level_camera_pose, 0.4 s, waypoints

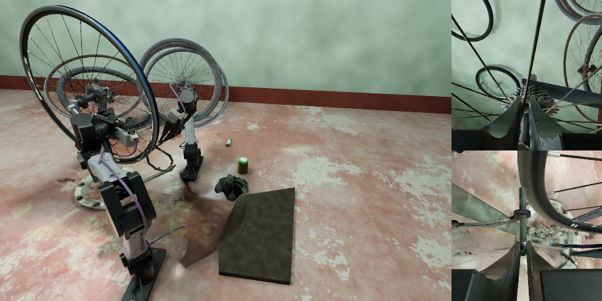R -266 512 868, -56 42 -71, -77 -58 26, 6. L -411 356 819, 27 -15 95, -22 95 21, 7. Camera 817, 0 54 84, 100 0 0
R433628467444542429423442526006 L397589455527485595478595521007

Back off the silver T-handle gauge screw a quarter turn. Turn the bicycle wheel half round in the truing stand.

R433628467444542429423442526000 L397588455527485595477595522006
